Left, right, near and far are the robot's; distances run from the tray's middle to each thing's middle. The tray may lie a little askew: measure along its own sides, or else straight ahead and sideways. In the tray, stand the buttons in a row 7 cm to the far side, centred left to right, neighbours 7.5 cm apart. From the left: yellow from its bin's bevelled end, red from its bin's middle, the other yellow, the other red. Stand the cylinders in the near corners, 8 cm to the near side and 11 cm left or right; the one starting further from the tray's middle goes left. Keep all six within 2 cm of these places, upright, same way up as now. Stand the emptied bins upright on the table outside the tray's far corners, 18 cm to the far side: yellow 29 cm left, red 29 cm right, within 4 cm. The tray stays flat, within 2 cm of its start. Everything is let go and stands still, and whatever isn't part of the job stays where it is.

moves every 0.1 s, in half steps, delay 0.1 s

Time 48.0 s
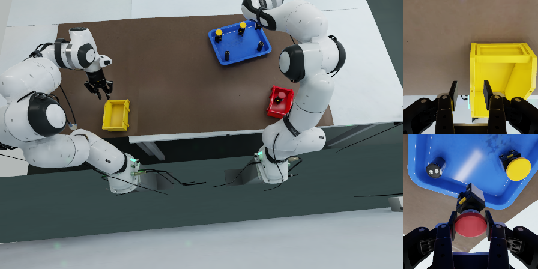C572 R581745495524596518438501579041e593659367 L371760381499590456600502501040e373643304

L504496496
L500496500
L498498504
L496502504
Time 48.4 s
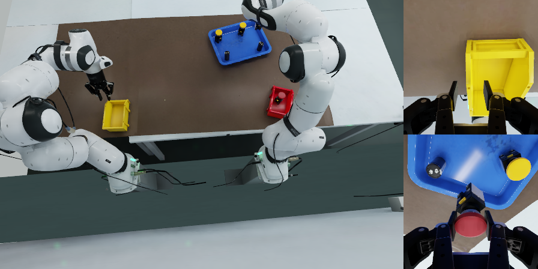C572 R581745495524596518438501579041e593659367 L373759379500590457600500499040e372644301

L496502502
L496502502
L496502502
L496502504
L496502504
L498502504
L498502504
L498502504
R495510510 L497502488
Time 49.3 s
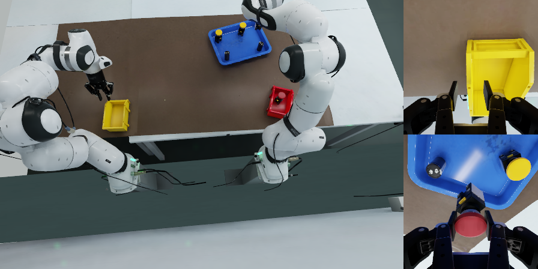C572 R581745495524596518438501579041e593659367 L372759379500590457600500499040e372644301

R495518522 L496500472498498500500
R489540545 L495500448500496500500
R486560567 L495502425500492500500
R484582585 L499512428502490498500
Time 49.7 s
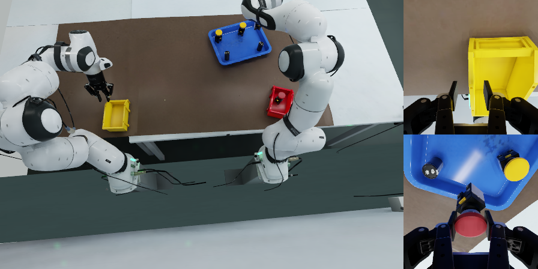C572 R581747497523596518438500579041e592661370 L371761377498590455600501499040e371644301

R484594597 L504520438504490498500
R490594586 L507532456506492498500
R495586570 L508544474506492498500
R501564546504500496490 L507542482506492500500
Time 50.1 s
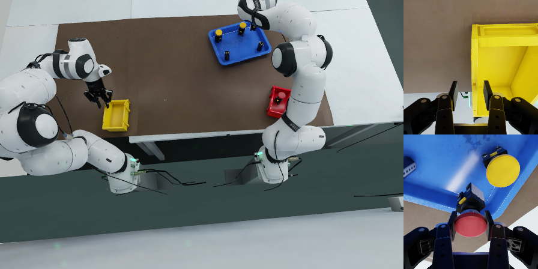C572 R578761507521596516438501579041e591672380 L370764370500589455600500500040e370644297

R504540530504500494490 L505536488504492500500
R505514518504500494490 L501522490502494502500
R505498512504500494490 L498514494502494502500
R505498508504502494490 L498508494502494502500
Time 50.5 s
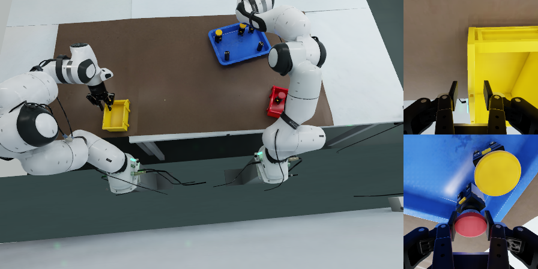C572 R577768511521596516438500578041e590679385 L371769369501590456600499501040e369644297

R508500507504502494490 L498504494502494502500
R508500507504502494490 L498504494502494502460
R508500507504502494490 L498504494502494502460
R504500506504502496522 L498504494502494502461
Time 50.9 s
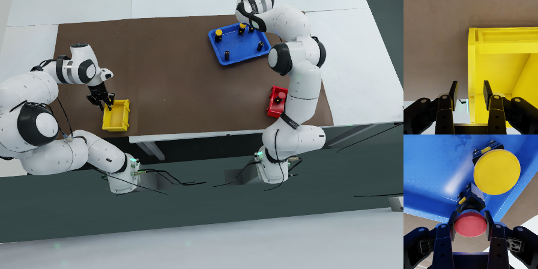C572 R578768511522596517438501578041e590679385 L371769369501590456600499501032e370644297

R502502504502500498522 L498502496500496502476
R502502502502500500522 L500500496500498502490
R502500500500500500516 L502500496500500500490
R502486500 L502484498500500500490
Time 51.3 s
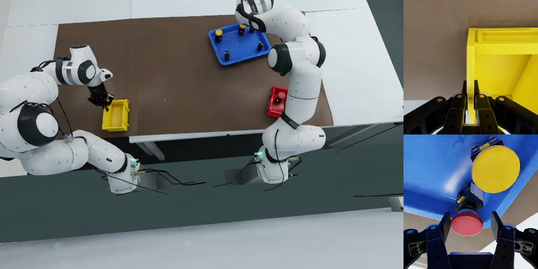C572 R578768512523596518438500578060e590679385 L371770369501590456600500503010e370644297

R500470498 L502466498
R503446490 L515446513500496500490
R503426480 L528428528500492498490
R510424439494502504500 L558426566500478498490
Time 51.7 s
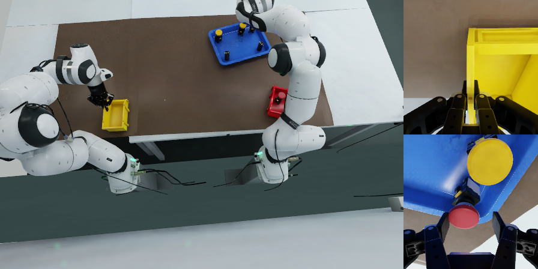C572 R578765513523595520438499579062e590678384 L371768369500590456600502504010e371644297

R517426401490506505500 L588432598500464494490
R524448349485510511500 L616450626498446494490
R531466306481514519500 L629470643494434496490
R535480276480520525500 L634486657490422497490
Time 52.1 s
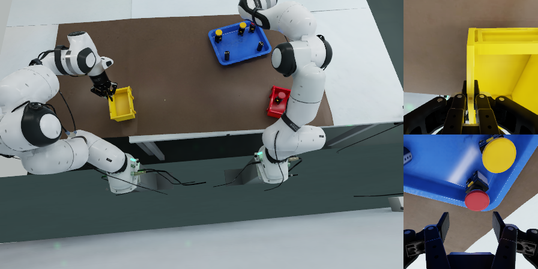C572 R581755506523596518441499580062e592669377 L382759381510592461597499524010e373644300

R538486264480522527500 L633498667490412497490
R536490258482526529500 L633500671492406497490
R534494260482526531500 L633498671494400498490
R532494264484526533500 L635492671496398498490
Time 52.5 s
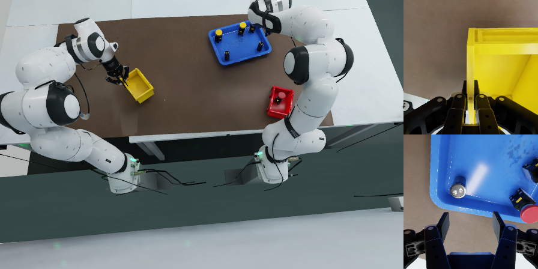C572 R587753479514599507452501588062e595654360 L400759402527591468576500565010e382643316

R531494270486526535500 L637488669498398496490
R531494276490526535500 L639484668498402494490
R533492278492526534500 L641484666500406494490
R533492280494524534500 L640486662500418494490
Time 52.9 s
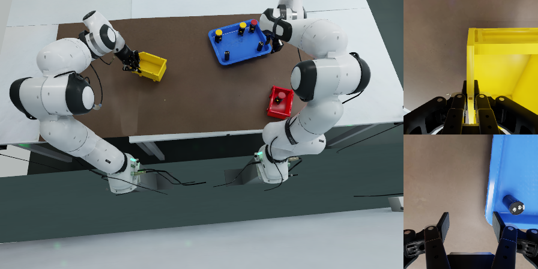C572 R593753450498600497466502594062e595644338 L417759425539591487531500595010e390646327

R529492279494524534500 L638488659500428494490
R527490277496522534500 L625490643498444494490
R523490279496520532500 L614492630500458494490
R518496293500516528500 L591492606500472494490
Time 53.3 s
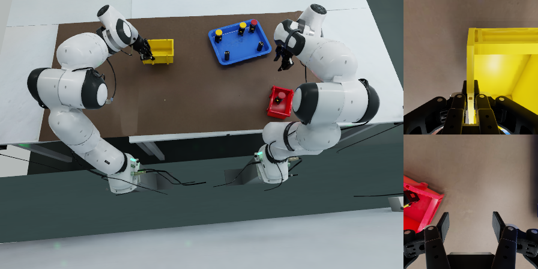C572 R600752422484599494479503598062e592641315 L433759445541591502494500600010e398649335

R511502306502514526500 L577490585500482494490
R501520340505508520500 L556488558500490494490
R493534369505504518500 L544486539503496492490
R486544413505500514500 L538484525503500492490
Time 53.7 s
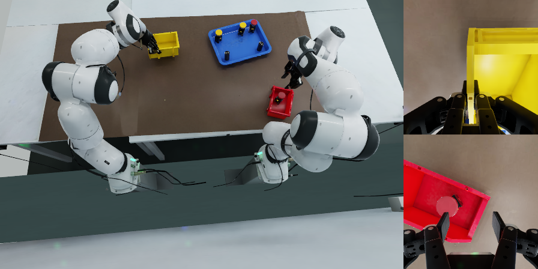C572 R606753397476597494487503599062e588644294 L440760455540592506484500599010e403653341

R482548445505498510500 L535484518503500492490
R484534473505498508500 L535484516503500492490
R485520487507498509500 L535484516501500492490
R485508491507498509500 L529488514500502494490
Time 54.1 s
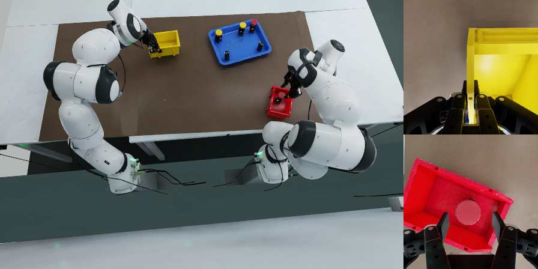C572 R606759389474596493488504599062e587646288 L441759456541591507483500599010e404654342

R484504495507498509500 L519494509
R484504495505498508500 L508500505
R484504493505498508500
R488502493506498506500
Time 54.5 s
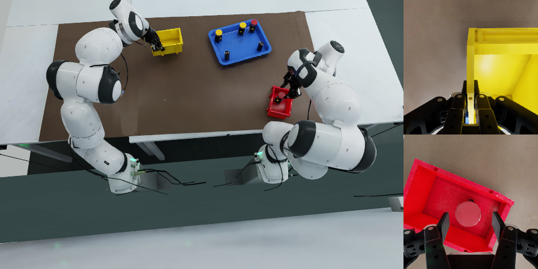C572 R605760389473596494488503599062e587646288 L445758458543590507483500599010e405654343

R494502494504500504500 L496498498
R496498496 L498498496
R498496498 L500498496
R498496498 L500498496
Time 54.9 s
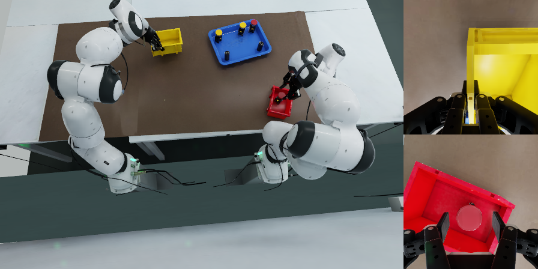C572 R604760388470595496488501599062e586647287 L444758458543590506484501599010e406655343

L500498496
hold
hold
hold
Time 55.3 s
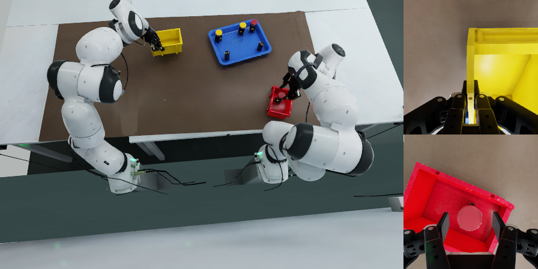C572 R604760388471596496487500599062e585647286 L444758458543590506484500599010e406655343

hold
R500514502 L511498511
R500528502 L522498524500498500490
R500544504 L548498555500494500490
R500554506 L570502587500490500490
R499552508 L596512623500482502490
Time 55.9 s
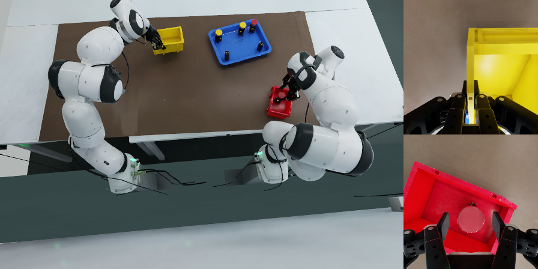C572 R604762388471596497488499599062e585647287 L447756460544590507484500599010e407656345

R499546510 L612520648498478504490
R497532512 L612534652498478504490
R497522512 L604544647496482504490
R495514512 L576560619498486502490
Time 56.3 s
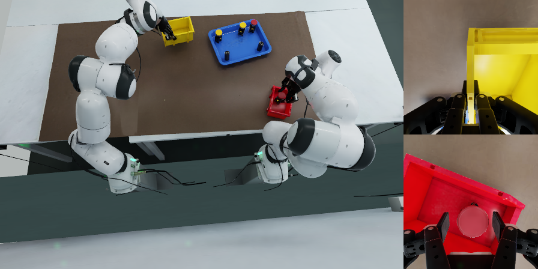C572 R604767387471596497489500599062e586646290 L463756476543590511476499597010e415667355

R495510512 L550570594498490500490
R495508512500496500460 L522566564498492500490
R495510512500496500460 L505556540496494498490
R495508512500496502460 L498532528496494498490
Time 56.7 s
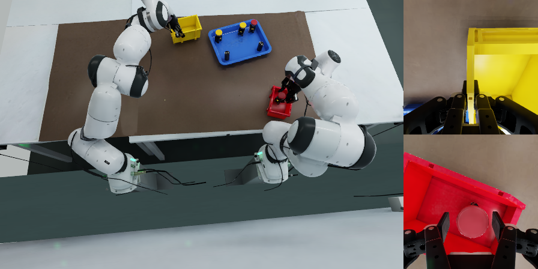C572 R604768387471596497489500599053e587646290 L472766487541590512474499597010e420681364

R495508508498498502460 L495514520498494498490
R498506506498498502460 L495502516498494498490
R498506504498498502460 L497500512498494498490
R498490502498498502460 L497502512498494498530
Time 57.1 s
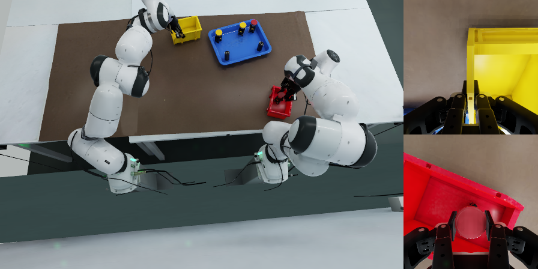C572 R604768388471596497488500599041e587645291 L472768489541590512474499597010e420684366

R496474498 L495504510496494498530
R496436496 L495506510498494498530
R498398494 L495508508498496500520
R500372494 L498496504498498500507
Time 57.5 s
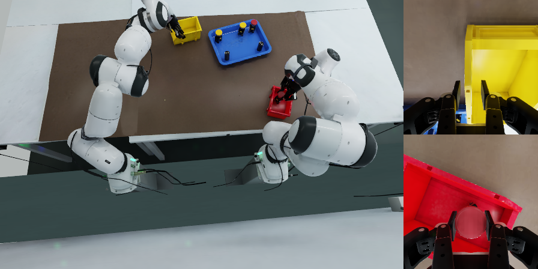C572 R603766389470595496486500599041e587646290 L471767490542590513472500596036e420684367

R507360490e467536422 L502480502
R504378500500506494490e474528442 L502446500
R501402508499506492490 L500416498
R483436543497508492490 L491400483500500504540
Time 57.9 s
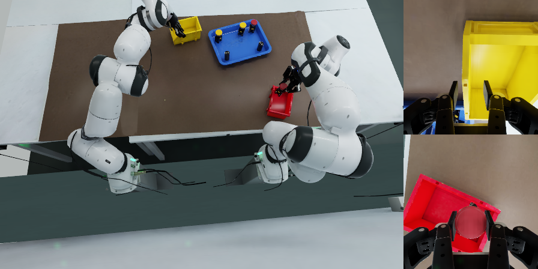C572 R601749392467595498485497599041e585648285 L472764491543589512471501596039e419684367

R463460574492510493490 L480392469500500506540
R439484610492512495490 L462404433499500508540
R422504643492514497490 L452420403499502508535
R419518657490514499490 L448450380499502508523
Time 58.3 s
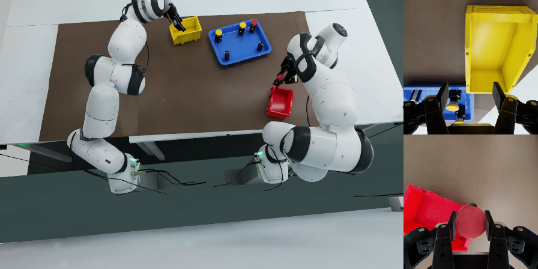C572 R595742402470596500488496599041e585647289 L472749490544589513471500596071e417679364

R419524661490514501490 L447472364497502508510
R432522646490512501490 L452490377499502508500
R443516631492512501490 L457500393502504506500
R459506600494510502490 L465506422502504506500
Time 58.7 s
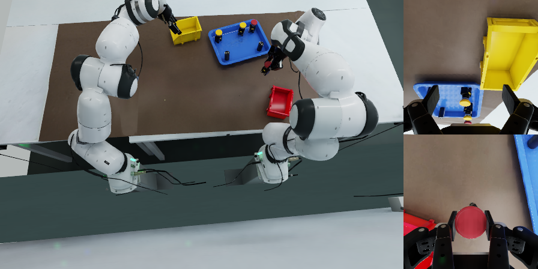C572 R582747423471596499492498600041e589642309 L467742478544589512469502595087e414666354

R471498576496508502490 L472510444504504506500
R485490547498508500490 L476510462503506508500
R494486526500508500490 L480510471505506508500
R499484512500508498490 L482508475505506508500
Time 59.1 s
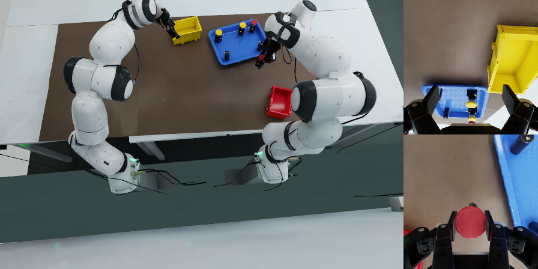C572 R577749433470595498493500600041e591641322 L466743472544589511469503595087e412661349

R502484504500506498490 L484506477505506508500
R502484504498506498490 L486506475504504506500
R504484504498506498490 L487508477
R504486502 L487512481
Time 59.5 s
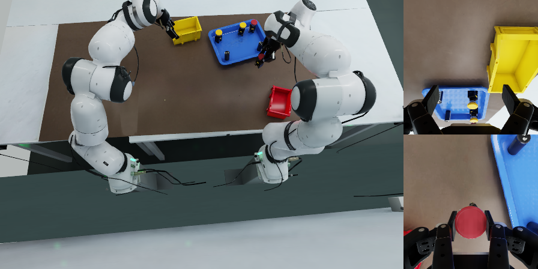C572 R577748434470595498494500600041e591641323 L465742471542590513471499596087e412660348

R504490498 L491512489
R504496494 L496510498
R505498492 L500504504
R505500492 L504500506
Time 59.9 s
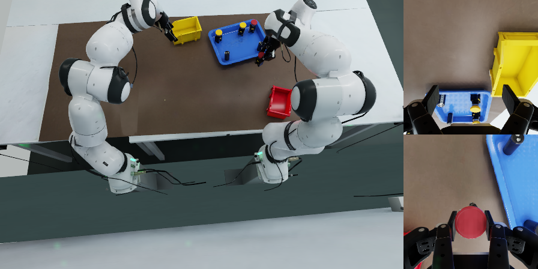C572 R576747435469595499496500600041e591641323 L463743468541590513471500596087e411658346

R507498492 L504500506
R506498494 L504500506
R506498496 L504500506
R504498498 L504500506
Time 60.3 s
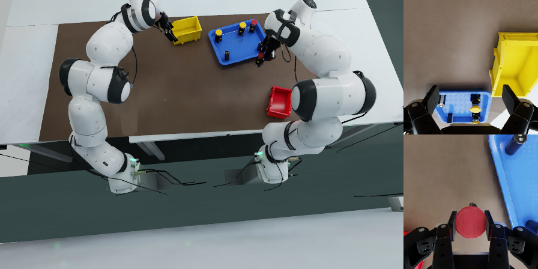C572 R577747435470595498496501600041e591641323 L463743468541590513471500596087e411658346

R504498498 L504500506
L504500506
L504500506
L502502506
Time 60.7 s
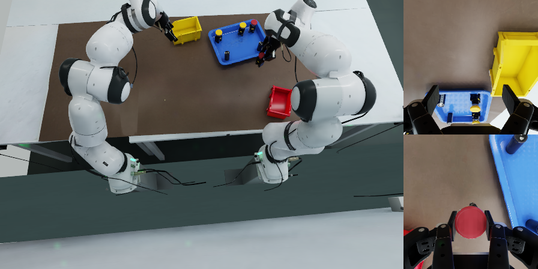C572 R577747434471596498495501600041e591641322 L463743469541590513471500596087e411658346

L502502504
L502504504
L502504502
hold
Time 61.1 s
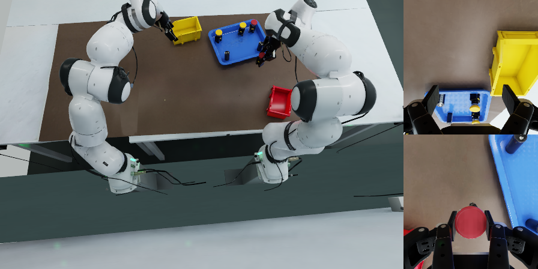C572 R577747434470596498496501600041e591641322 L463743469541590513471499596087e412659346

hold
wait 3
R493504512
R484506525
R468510556
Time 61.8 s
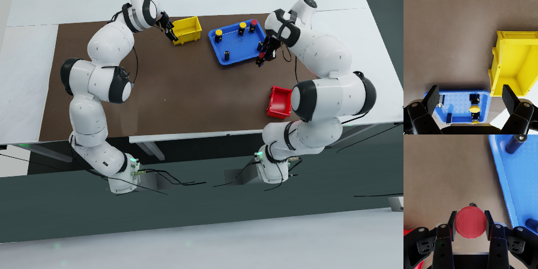C572 R577747434470596498496501600041e591641323 L464744470541590513471499596087e412659347

R452516587500502500490
R431524626500504500490
R417534657500506502490
R408542676500506502490
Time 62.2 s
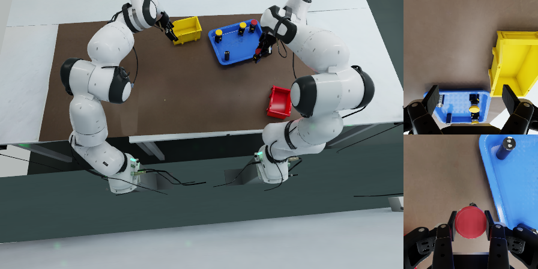C572 R573746440471596499496500600041e592642327 L464744470541590513471499596087e412659347

R405546688500508504490
R405546692500508504490
R405544692500508504490
R405544690502508506490
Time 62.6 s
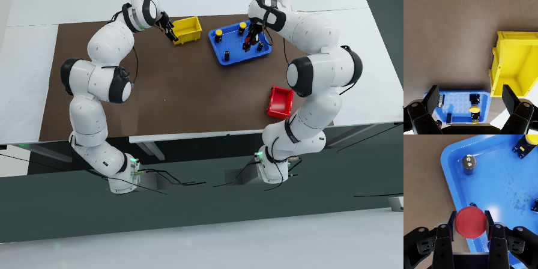C572 R559750464473596500500501600041e593649350 L464744469541590513471500596087e412659347

R404544684500508506490
R413552665500506506490
R424560647498504506490
R446572615
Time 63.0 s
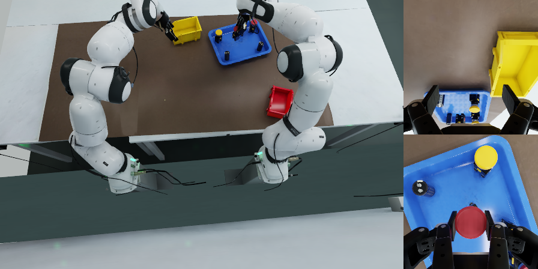C572 R546755486472596502503499600041e591662370 L463744469541590513471500596087e412659347

R462578586
R478570557
R488558535
R492536524
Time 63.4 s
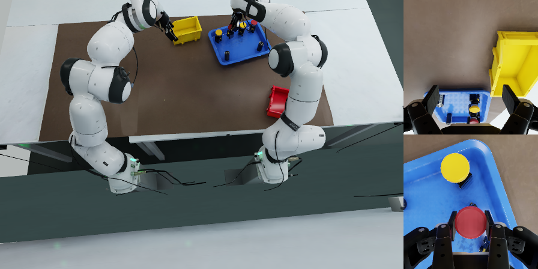C572 R541763496471596501504500600041e588673381 L463744469541590513471500596087e412659347

R495520518
R495512518
R495510516
R495512516
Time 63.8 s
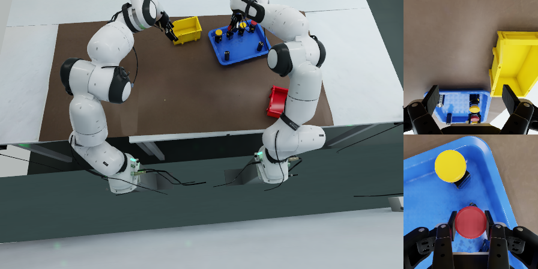C572 R541766497471596500504501600041e588675383 L463744469541590513471500596087e412659347

R495514514
R495514514502502502526
R495512514502502500526
R495508512502502500526
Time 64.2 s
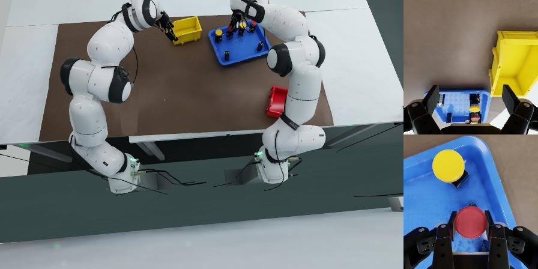C572 R541767498471596500504501600043e588676383 L464743469541590513471500596087e412659347

R497504508502502500520
R500486504500500500508
R502470500
R505446492500502500500
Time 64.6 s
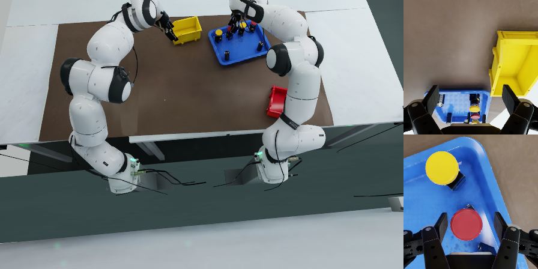C572 R540767500470595502505500600066e588677384 L464743469541590513471500596087e412659347

R507430480
R524426443496510494474
R540428408495518490474
R565444360491534479474
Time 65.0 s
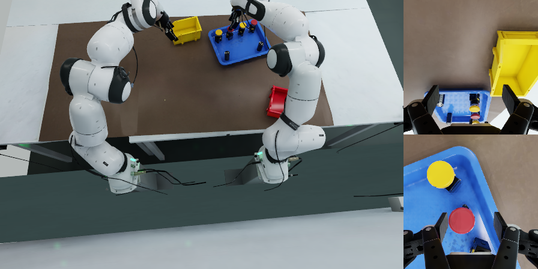C572 R540760501470595504508498600058e588674381 L464743469541590513471500596087e412659347

R586462321488548471490
R598476296486566463500
R603486282485576461500
R601490282481584461500
